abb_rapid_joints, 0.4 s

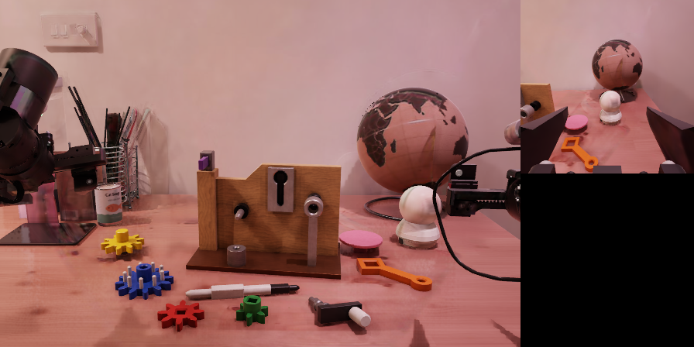R joints 0 1 1 0 0 1, 244 -302 201, 100 0 -3, 0 -100 -2, 88. L joints -18 45 29 -22 -18 -23, 274 271 172, 80 6 -60, -18 97 -14, 68. Camera -338 -16 350, 97 1 -23, 2 -100 0
T_ROB_R: MoveAbsJ [0.0,0.8,1.5,0.1,0.5,0.9], vmax, fine, tool0;
T_ROB_R: g_MoveTo 87.8;
T_ROB_L: MoveAbsJ [-18.3,44.9,29.5,-21.7,-18.4,-23.4], vmax, fine, tool0;
T_ROB_L: g_MoveTo 67.8;

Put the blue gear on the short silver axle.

T_ROB_L: MoveAbsJ [-17.2,63.6,44.4,-34.4,-12.0,-35.4], vmax, fine, tool0;
T_ROB_L: g_MoveTo 56.3;
